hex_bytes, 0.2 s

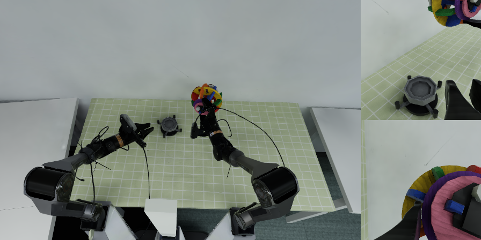R 114 705 533, -27 6 96, 1 -100 6, 90. L -118 753 460, 77 24 59, 61 0 -79, 19. Camera 944, 2 83 55, 100 -2 0

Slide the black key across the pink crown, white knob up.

7FF7F3800806802808824800800800800800800D2E
